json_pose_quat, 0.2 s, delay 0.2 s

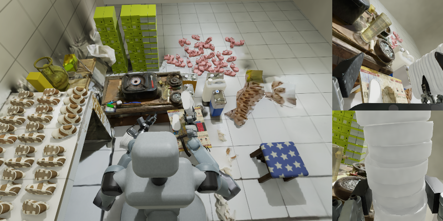R 595 -215 452, 99 3 16, -2 -95 32, 55. L 514 61 495, 92 -36 -14, -13 -63 76, 91. Camera -166 -37 1580, 55 0 -84, -2 -100 -1
{"right": {"position": [0.595, -0.215, 0.452], "rotation": [0.113, 0.639, 0.117, 0.752], "gripper": 0.055}, "left": {"position": [0.514, 0.061, 0.495], "rotation": [0.384, 0.732, 0.189, 0.530], "gripper": 0.091}}

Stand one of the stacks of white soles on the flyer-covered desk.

{"right": {"position": [0.587, -0.250, 0.434], "rotation": [0.056, 0.670, 0.090, 0.735], "gripper": 0.014}, "left": {"position": [0.501, 0.090, 0.450], "rotation": [0.379, 0.734, 0.229, 0.514]}}
